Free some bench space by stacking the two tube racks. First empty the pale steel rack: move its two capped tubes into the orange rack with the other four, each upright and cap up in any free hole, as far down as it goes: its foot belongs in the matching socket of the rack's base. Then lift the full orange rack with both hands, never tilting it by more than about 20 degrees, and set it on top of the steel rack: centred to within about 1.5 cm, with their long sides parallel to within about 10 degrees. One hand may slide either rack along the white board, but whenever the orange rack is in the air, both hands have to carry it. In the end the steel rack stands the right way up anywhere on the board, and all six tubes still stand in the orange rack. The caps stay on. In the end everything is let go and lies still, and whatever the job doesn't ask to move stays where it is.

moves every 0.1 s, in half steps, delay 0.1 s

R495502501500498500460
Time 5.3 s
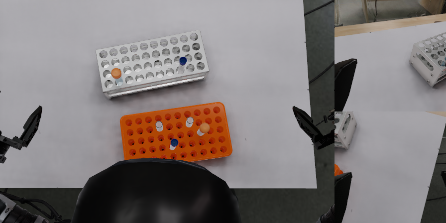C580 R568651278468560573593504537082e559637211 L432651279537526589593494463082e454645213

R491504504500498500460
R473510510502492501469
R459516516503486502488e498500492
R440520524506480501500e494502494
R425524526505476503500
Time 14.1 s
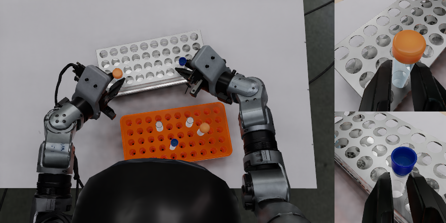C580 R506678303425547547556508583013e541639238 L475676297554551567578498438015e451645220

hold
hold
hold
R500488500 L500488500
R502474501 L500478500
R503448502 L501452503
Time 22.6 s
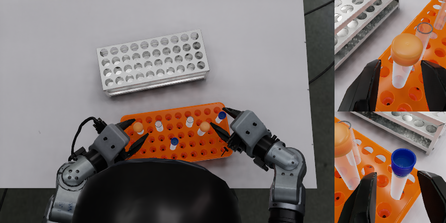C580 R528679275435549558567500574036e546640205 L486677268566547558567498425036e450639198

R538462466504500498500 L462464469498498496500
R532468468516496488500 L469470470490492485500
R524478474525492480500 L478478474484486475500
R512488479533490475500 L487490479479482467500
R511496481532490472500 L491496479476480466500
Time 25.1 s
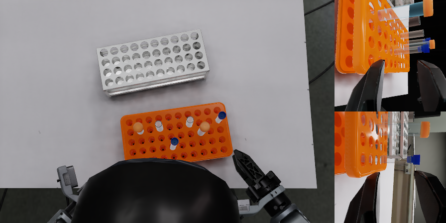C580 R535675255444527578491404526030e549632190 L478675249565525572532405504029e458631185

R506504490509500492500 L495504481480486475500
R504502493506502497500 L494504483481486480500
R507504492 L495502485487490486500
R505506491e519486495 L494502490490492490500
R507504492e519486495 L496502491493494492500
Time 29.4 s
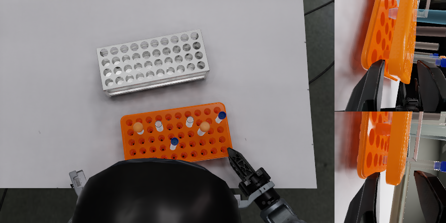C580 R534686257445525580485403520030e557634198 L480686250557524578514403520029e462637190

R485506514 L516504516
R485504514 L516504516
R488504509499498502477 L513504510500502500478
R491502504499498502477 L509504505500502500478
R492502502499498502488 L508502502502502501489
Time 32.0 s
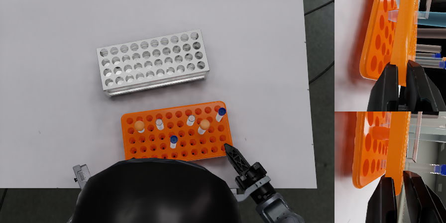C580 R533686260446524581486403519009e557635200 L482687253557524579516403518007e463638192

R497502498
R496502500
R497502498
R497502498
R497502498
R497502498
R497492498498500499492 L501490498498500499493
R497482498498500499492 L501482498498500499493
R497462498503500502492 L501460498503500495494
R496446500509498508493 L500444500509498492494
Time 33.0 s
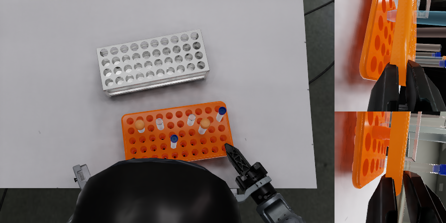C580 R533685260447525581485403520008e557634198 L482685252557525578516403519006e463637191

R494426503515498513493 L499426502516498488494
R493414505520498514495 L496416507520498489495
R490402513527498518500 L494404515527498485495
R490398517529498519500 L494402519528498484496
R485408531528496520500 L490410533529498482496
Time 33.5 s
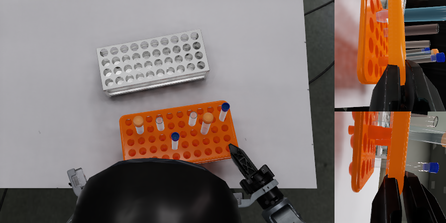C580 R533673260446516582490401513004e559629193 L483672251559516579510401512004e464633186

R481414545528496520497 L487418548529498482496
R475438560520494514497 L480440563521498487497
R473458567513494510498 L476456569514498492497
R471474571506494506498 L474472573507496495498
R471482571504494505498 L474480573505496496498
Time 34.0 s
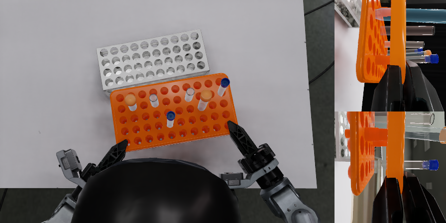C580 R530661272444502583498400501003e560631197 L480661262558502581502400501003e462636190

R472488569502494504498 L473484572505496496498
R471488571504496505498 L472486574505496496498
R471490571504496505498 L472486574505496496498
R471488571504494505498e496514571 L472486574505496496498
R479488545504496505498e500506548 L479486548506496497498
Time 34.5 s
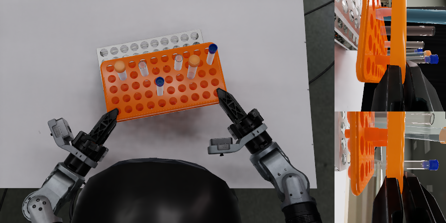C580 R525661288443502582498400501003e558637209 L475661278556502583502400502003e458642201

R481488542504496505498 L481484545506498497498
R481486542504496505498 L481484545506498497498
R479482548506496506498 L481480554508498498498
R486484529504496505498 L486482533506498497498
R486484524504496505498 L486482529508498498498
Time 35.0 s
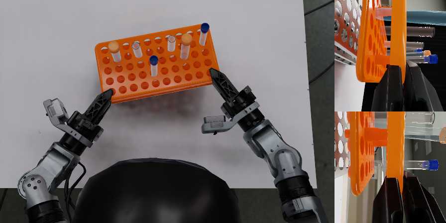C580 R522662297442503582498400503003e557638219 L473662286556503583501400503002e455645209

R485480526507496504498 L486480529509496496498
R486480529509496505498 L486478533511496497498
R486480524509496505498 L488478530510496499498
R487480523509498505498 L487478527510498499498
R487484518507498504498 L489482524510498499498
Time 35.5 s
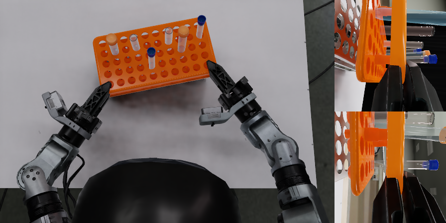C580 R521663301441504581498400503003e556638224 L471663290555503583501400504002e454645213

R488488516507498504498 L488488521510498499498
R491490516509498505498 L491490520510498499498
R493486512510498503498 L490486517510498499498
R492480509510498503498 L492482514510498499498
R493474508510496503498 L493476512511498497498
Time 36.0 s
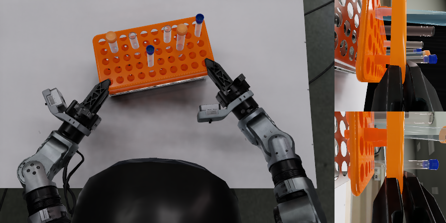C580 R520665303442504581499400504003e555638227 L471665292555504583501400505002e453645215

R493474508510496503498 L492476514513498498498
R493474508510498503498 L492476514512498500498
R492474509510498503498 L492474514512498500498
R492474509510498503498 L492474514512498500498
R492474509510498503498 L492474514512498500498
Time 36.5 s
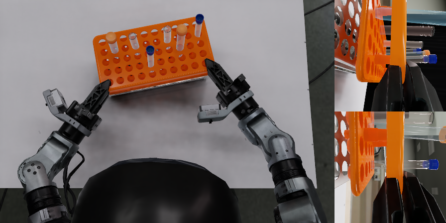C580 R520665303442504581499400504003e555638227 L471665292556504583500400504002e453645215

R492474509510498503498 L492474514512498500498
R492474509510498503498 L492474514512498500498
R493476508509498505498 L492476514510498499498
R494482503507498504498 L494480510507498500498
R495490501 L496486507505498499498
R496492500 L496488507
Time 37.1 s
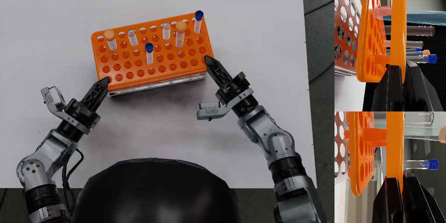C580 R520663304441502581499400501003e555638227 L470663293555501583500400501002e453645216

R496494500 L494490506
R496494500 L495490504
R496494500 L497490505
R496494500 L496490507
R496494500 L495492504
R498496499 L497492505
R498496499 L497490505
R497496498 L497492505
R496496500 L495492504
R496496500 L497492505
R497496498 L495492504
R498496499 L497492505
R496496500 L497492505
R492504498 L492498507
R490510497 L487506506
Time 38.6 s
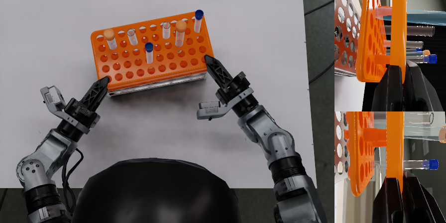C580 R520663304441500581500400500003e555638228 L470663293555501583500400501002e453645216

R492516498 L488512505
R495518497 L491514504
R497512498 L494508506
R498512499 L494506506
R498512499 L494508506
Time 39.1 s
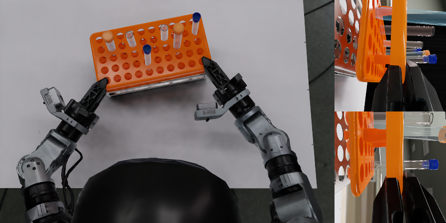C580 R519666304441500581500400500003e553639229 L469666293556500583500400501002e452645217

R497510498 L494506506
R499512497 L497506505
R499512497 L497508505
R498510499 L496504507
R498506499 L494500506
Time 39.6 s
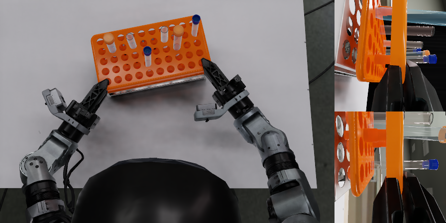C580 R519668304441500581500400500003e552638231 L469668293556500583500400500002e452645218

L494496506
L495496504
L495496504
L495496504
L495496504
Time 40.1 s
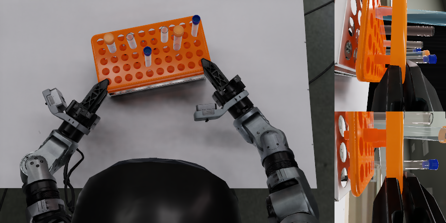C580 R519668304441500581500400500003e552638231 L469668293556500583500400500002e451645218

L495496504
L495496504
L495496504
L497496505
L498498503
L498498503
L498498503
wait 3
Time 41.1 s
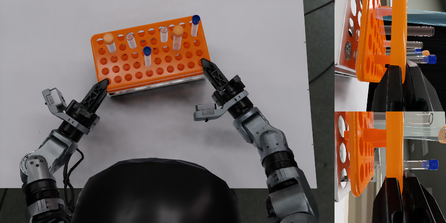C580 R519668304441500581500400500003e552638231 L469668293556500583499400500002e451645219

hold
R499502497498502499527 L499498502502500501527
R499500497498502499527 L502498501500502500527
R510500506501506498520 L499502497499500502519
R524500514502510497500 L496508495
R525502512500510496500 L496508495
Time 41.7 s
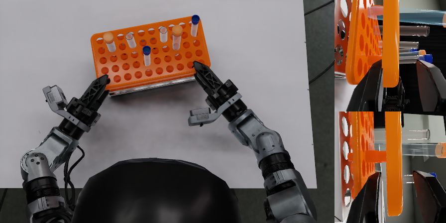C580 R514668302437500578502400501028e551639230 L470667294556497583499400497028e451645220

R524500511500510496500 L495512493
R523500513500508496500 L495512493
R536502502500510496500 L486512480
R547506490500510496500 L477514468
R559502478502510497500 L467516453494500503500
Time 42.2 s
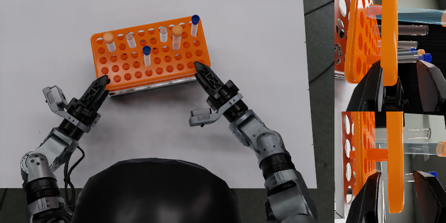C580 R515669301437500578501400501029e552639230 L469667293556497583498400497028e451645219

R561498477504510498500 L463512451
R551496488504510498500 L472510464
R544496491503508499500 L475506467
R544496491501508498500 L475506467
R548498488502510497500 L473506466
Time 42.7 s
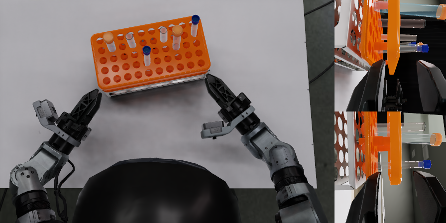C580 R522669294437500578501400501029e556638225 L465667286557497582499400498028e449644214

R543496493502510497500 L476506470
R540496498502510497500 L479506476
R539494500502510497500 L480504479
R537492500502510497500 L481504480
R537490500502510497500 L482502478
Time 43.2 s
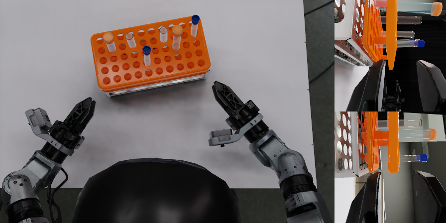C580 R525669291437500578502400501029e558637221 L462667282557497582499400497028e447643211

R536490502502510497500 L482500478
R535494504500510496500 L484500484
R530498508500510496500 L486504488
R529500510500510496500 L489506491
R528502511501510494500 L489508491
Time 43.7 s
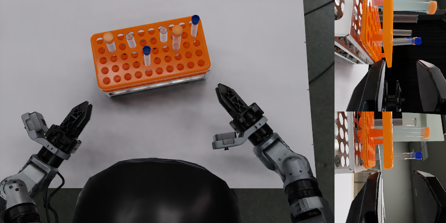C580 R526667289437499577502400501029e559637219 L461666280557497582498400497028e446642209

R528502511500510496500 L489508491
R528502511500510496500 L489508491
R526500510501510494500 L489508491
R526498510501510494500 L489508491
R526498510503510495500 L489508491
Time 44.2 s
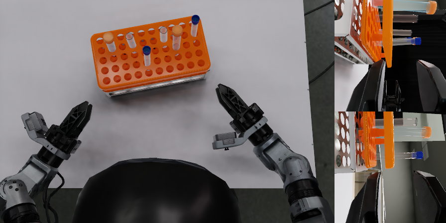C580 R526668289437499577502400501029e559637219 L460666280557497582499400497028e446642209

R528500511500510496500 L492508493
R529502510500510496500 L496504495
R528502511500510496500 L498504496
R528502511501510494500
R528502511501510494500
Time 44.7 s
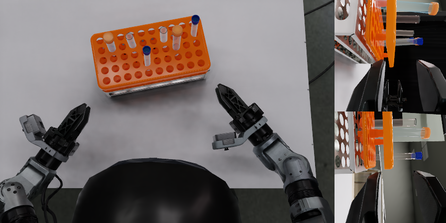C580 R526668289437499577502400501029e560637219 L460667279556499583499400499028e446642209

R528500511501510494500
R528500511501510494500
R528500511503510495500
R526500510501510494500
R526500510501510494500
R526500510501510494500
R528502511500510496500
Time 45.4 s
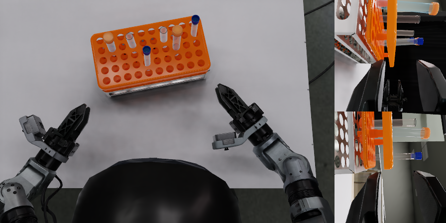C580 R526667289437499577502400501029e560637219 L459667279556499583499400499028e446642209

R528502511500510496500
R528502511500510496500
R528500511501510494500
R526500510503510495500
R526500510503510495500
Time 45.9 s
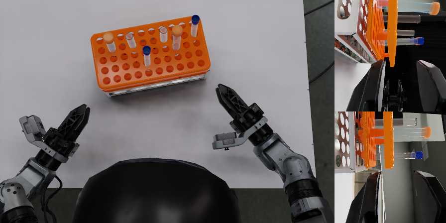C580 R527668289437499577502400501029e560637219 L459667279556499583499400499028e446642209

done
